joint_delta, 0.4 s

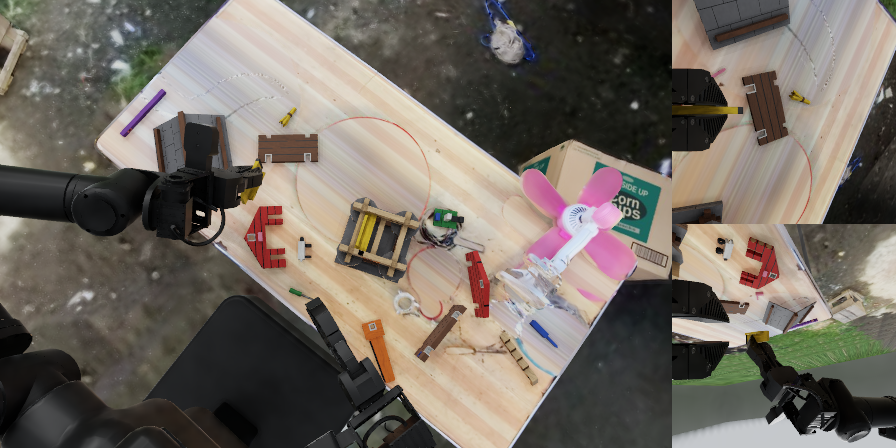R joints -10 -76 34 -144 19 -9 18, 303 4 263, 30 90 -32, 27 24 93, 20. L joints -100 85 -109 -140 138 1 70, 432 283 176, 49 9 -86, 38 -92 13, 8. Camera 342 -12 985, 14 11 -98, 62 -78 0

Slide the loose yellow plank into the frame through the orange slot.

R497517505503508504513499 L486471516457536487515492
